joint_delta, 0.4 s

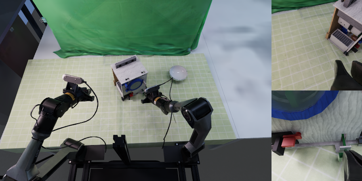R joints 29 105 -33 -12 -38 15, 345 -76 38, 67 47 -57, 48 -86 -15, 0. L joints -21 46 -56 3 56 -4, 227 222 285, 68 -24 -69, -30 -95 3, 18. Camera -136 -10 934, 49 0 -87, 1 -100 0

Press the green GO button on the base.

R500361557482614518530 L500500500500500500499
